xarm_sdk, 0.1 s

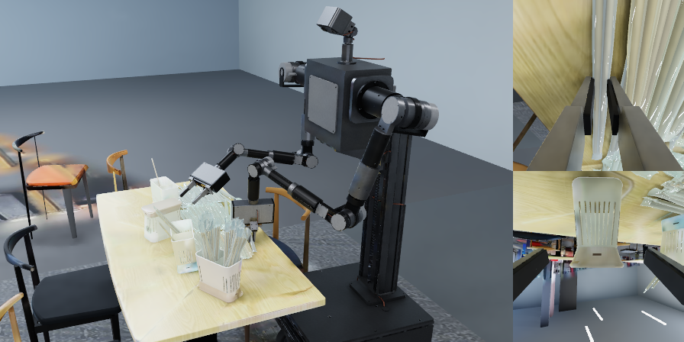R 548 -212 120, 81 30 -50, -35 94 -1, 82. L 366 11 13, -2 -14 -99, 98 -19 1, 9. Camera 967 1666 927, -33 -88 -34, -94 35 0
right.set_servo_cartesian([548.2, -212.3, 120.1, -179.2, 59.8, -159.0])
right.set_gripper_position(846)
left.set_servo_cartesian([365.8, 11.5, 13.2, 179.4, 8.4, 79.2])
left.set_gripper_position(97)

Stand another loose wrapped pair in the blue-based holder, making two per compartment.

right.set_servo_cartesian([548.4, -212.2, 120.3, -179.2, 59.9, -159.0])
right.set_gripper_position(849)
left.set_servo_cartesian([365.4, 11.1, 14.1, 179.3, 8.0, 79.2])
left.set_gripper_position(0)
